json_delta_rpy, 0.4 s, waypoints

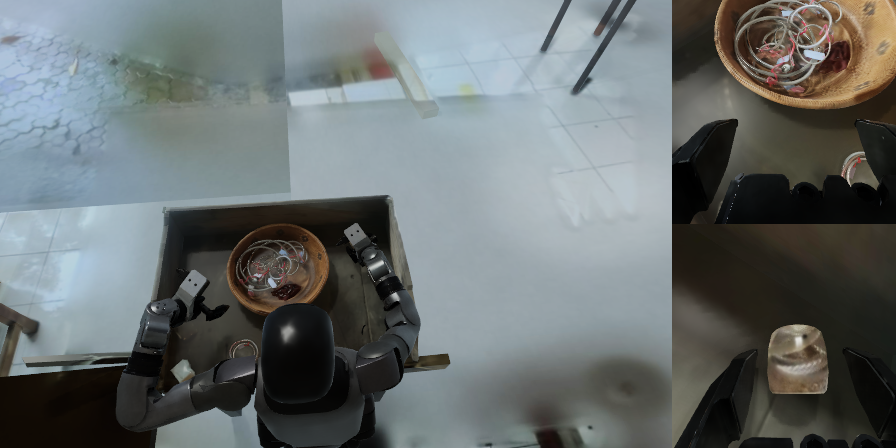R 434 -146 32, 75 18 -64, 46 -84 29, 61. L 222 235 142, 52 -48 -71, -67 -75 1, 80. Camera -174 -37 1068, 54 -4 -84, -5 -100 1

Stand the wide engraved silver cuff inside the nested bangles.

{"right": {"position": {"x": -1.0, "y": -1.2, "z": -5.6}, "rotation": {"roll": -0.1, "pitch": 0.2, "yaw": 0.1}, "grip": 0.73}, "left": {"position": {"x": -0.1, "y": 0.0, "z": -0.1}, "rotation": {"roll": 0.0, "pitch": 0.0, "yaw": -0.1}, "grip": 1.00}}
